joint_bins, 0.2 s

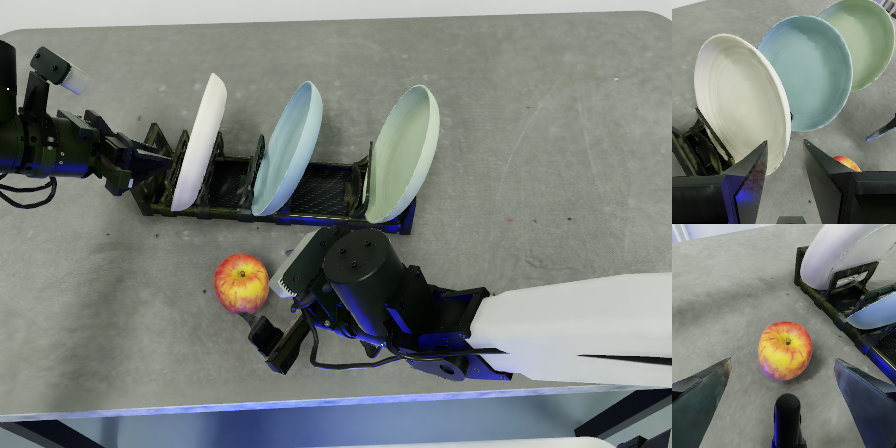R joints 58 90 38 23 2 0, 239 57 88, 48 71 -51, 83 -56 0, 88. L joints -1 84 65 -34 40 28, 364 186 176, 44 -65 -62, -72 -67 20, 30. Camera -44 -7 610, 58 -2 -82, -4 -100 0

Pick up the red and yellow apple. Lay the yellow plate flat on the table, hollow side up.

124 147 138 135 124 124 255 121 131 125 139 124 121 87
